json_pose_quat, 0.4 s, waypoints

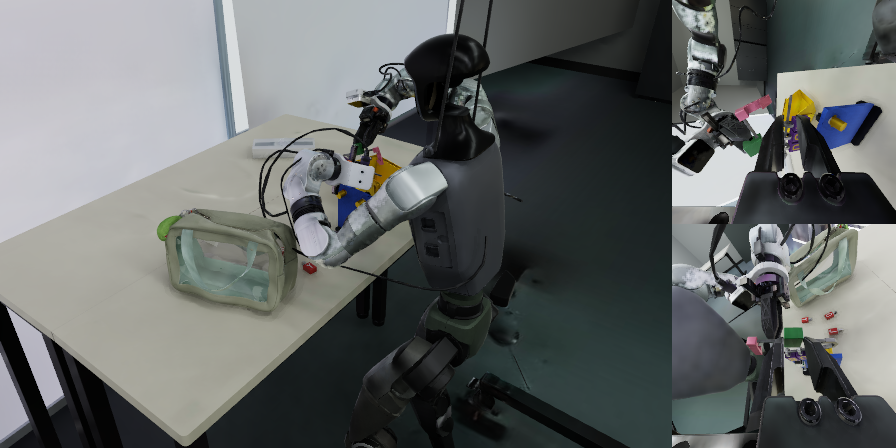R 253 -68 225, -15 88 -45, 91 -5 -42, 20. L 207 -24 188, -16 -91 -39, -4 40 -92, 11. Camera -434 949 760, 51 -69 -52, -80 -60 0
{"right": {"position": [0.253, -0.068, 0.225], "rotation": [0.470, -0.688, -0.502, -0.231], "gripper": 0.020}, "left": {"position": [0.207, -0.024, 0.188], "rotation": [0.077, -0.026, -0.833, 0.548], "gripper": 0.011}}

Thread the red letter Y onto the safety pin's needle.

{"right": {"rotation": [0.471, -0.688, -0.502, -0.230], "gripper": 0.008}, "left": {"position": [0.208, -0.017, 0.192], "rotation": [0.080, -0.022, -0.844, 0.531], "gripper": 0.012}}
